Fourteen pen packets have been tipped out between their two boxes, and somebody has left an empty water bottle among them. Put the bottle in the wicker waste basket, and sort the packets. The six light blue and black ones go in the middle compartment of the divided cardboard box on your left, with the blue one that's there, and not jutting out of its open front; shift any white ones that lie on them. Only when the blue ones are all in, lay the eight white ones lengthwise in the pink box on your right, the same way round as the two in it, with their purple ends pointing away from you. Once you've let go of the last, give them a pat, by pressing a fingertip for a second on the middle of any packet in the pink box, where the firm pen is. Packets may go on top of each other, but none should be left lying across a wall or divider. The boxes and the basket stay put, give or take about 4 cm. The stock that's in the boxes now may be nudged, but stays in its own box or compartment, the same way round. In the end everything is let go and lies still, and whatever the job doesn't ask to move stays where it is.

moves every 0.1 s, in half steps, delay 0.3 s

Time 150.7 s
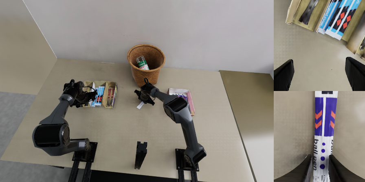C556 R520731385498598519579513440009 L428699362500598521588490547069

R503430490498500500493
R503388486
R503376486
R501386488
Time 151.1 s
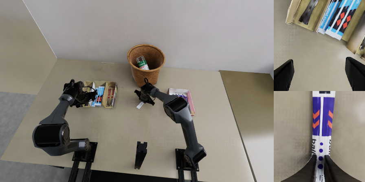C556 R520729384498598518579513439009 L428699362500598521588490547069

R501428490
R499460494
R500478496
R498482498
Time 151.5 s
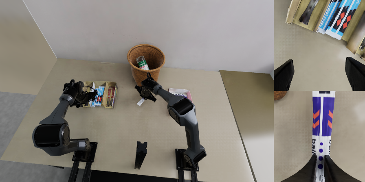C556 R520713383498598518578513439009 L428699362500598521588490547069

R498482498
R498482498
R498484500
R498488502
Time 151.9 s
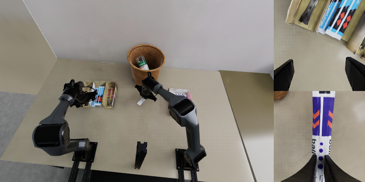C556 R520712382498598518578512439009 L428699362500598521588490547069

R500494502
hold
hold
hold
